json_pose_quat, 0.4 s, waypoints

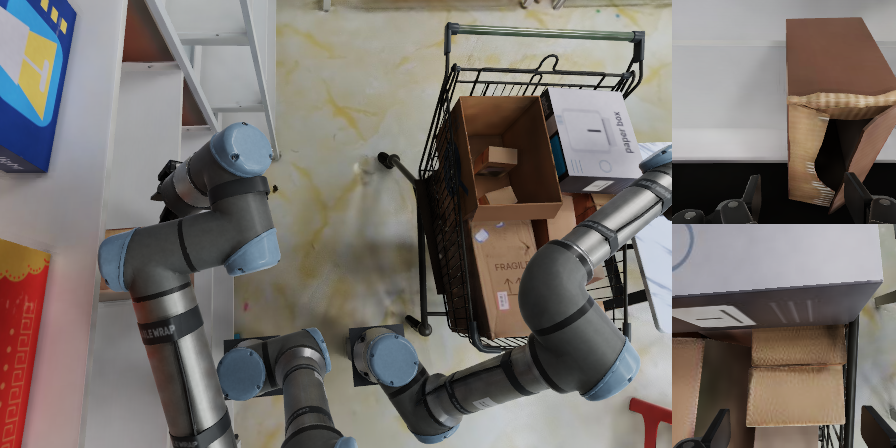R 315 -848 884, 21 17 -96, -12 -97 -20, 88. L 312 273 1138, -1 64 -77, -100 -2 0, 60. Camera 74 3 1863, 26 -7 -96, -9 -99 5
{"right": {"position": [0.315, -0.848, 0.884], "rotation": [0.092, -0.988, 0.069, -0.101], "gripper": 0.088}, "left": {"position": [0.312, 0.273, 1.138], "rotation": [0.239, -0.670, 0.659, 0.244], "gripper": 0.060}}

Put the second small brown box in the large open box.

{"right": {"position": [0.314, -0.851, 0.880], "rotation": [0.093, -0.988, 0.068, -0.101]}, "left": {"rotation": [0.242, -0.669, 0.658, 0.246]}}
